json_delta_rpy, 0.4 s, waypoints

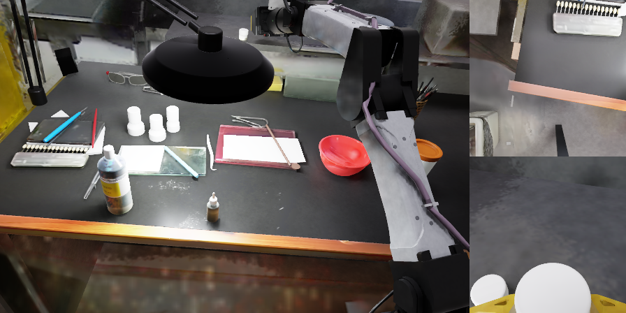R 708 -235 221, 93 11 -35, 12 -99 1, 33. L 276 358 303, 45 0 -89, -1 -100 -1, 94. Camera -145 3 484, 75 -17 -63, -16 -98 8

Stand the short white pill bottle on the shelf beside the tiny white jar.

{"right": {"position": {"x": 9.1, "y": 1.9, "z": -16.6}, "rotation": {"roll": 0.6, "pitch": -0.4, "yaw": -1.5}, "grip": 0.24}, "left": {"position": {"x": 0.1, "y": 0.0, "z": 0.2}}}
